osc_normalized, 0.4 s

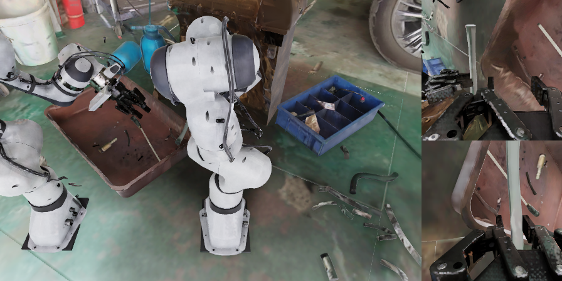R 339 -174 167, 4 68 -73, 24 70 67, 31. L 315 12 221, -14 -69 -71, 15 70 -70, 53. Camera -535 -265 991, 68 1 -74, 1 -100 0

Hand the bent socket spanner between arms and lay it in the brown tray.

[0.049, 0.634, 0.146, 0.198, -0.093, 0.131, 1.00, -0.001, -0.001, 0.000, 0.000, 0.001, 0.000, -0.20]
